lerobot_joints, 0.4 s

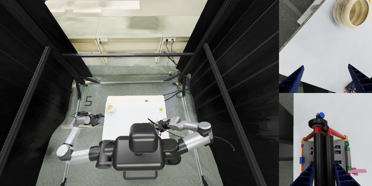R joints -61 -89 97 -127 94 -25 45, 205 -196 177, -1 51 -86, 100 -2 -3, 36. L joints 12 80 1 -102 95 58 41, 291 401 211, 23 -28 -93, 71 -61 36, 85. Camera 40 -1 1440, 42 -1 -91, -2 -100 1
{"right_j1.pos": -61.3, "right_j2.pos": -89.1, "right_j3.pos": 97.2, "right_j4.pos": -126.9, "right_j5.pos": 93.7, "right_j6.pos": -25.3, "right_j7.pos": 44.8, "right_grip.pos": 35, "left_j1.pos": 12.1, "left_j2.pos": 79.8, "left_j3.pos": 0.6, "left_j4.pos": -101.9, "left_j5.pos": 95.4, "left_j6.pos": 58.5, "left_j7.pos": 41.4, "left_grip.pos": 82}

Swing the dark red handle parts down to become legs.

{"right_j1.pos": -61.4, "right_j2.pos": -89.8, "right_j3.pos": 96.5, "right_j4.pos": -127.6, "right_j5.pos": 93.4, "right_j6.pos": -26.0, "right_j7.pos": 44.6, "right_grip.pos": 0, "left_j1.pos": 12.1, "left_j2.pos": 79.8, "left_j3.pos": 0.6, "left_j4.pos": -101.9, "left_j5.pos": 95.4, "left_j6.pos": 58.5, "left_j7.pos": 41.4, "left_grip.pos": 83}
